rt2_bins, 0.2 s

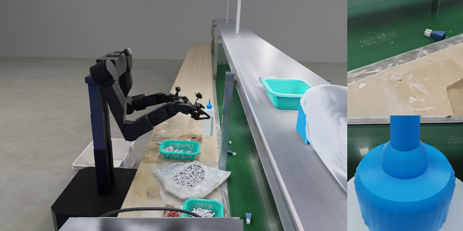R 589 -205 201, 95 0 -32, -1 -100 -1, 62. L 443 135 140, 83 -53 -18, -54 -84 5, 99. Camera 554 -1829 788, -9 93 -34, 100 10 0

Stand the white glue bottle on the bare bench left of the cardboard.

0 116 168 129 128 129 160 201 131 111 131 124 120 101 3
